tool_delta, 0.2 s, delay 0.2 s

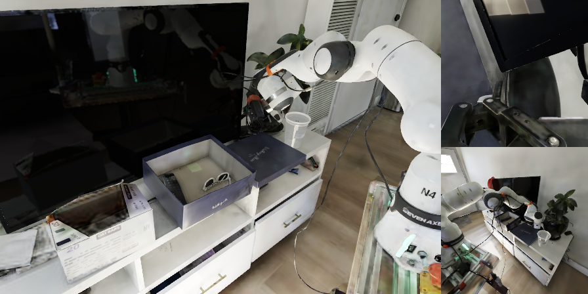R 133 653 1243, -61 75 24, -27 -48 83, 85. Camera 918, 2 53 85, 100 -5 0

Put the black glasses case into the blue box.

R499497502502499500499
